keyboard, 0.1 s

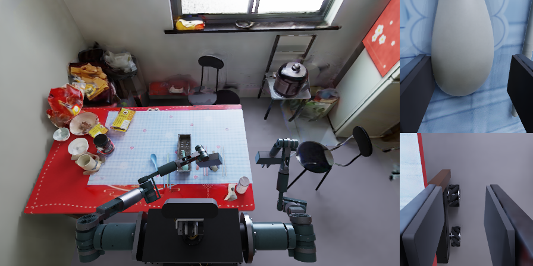R 372 1196 518, -2 100 1, 100 2 0, 23. L 68 1298 553, 34 94 -1, 94 -34 1, 45. Camera 1320, -2 84 54, 100 2 0

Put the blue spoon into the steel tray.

R> x1 L> r14 x2
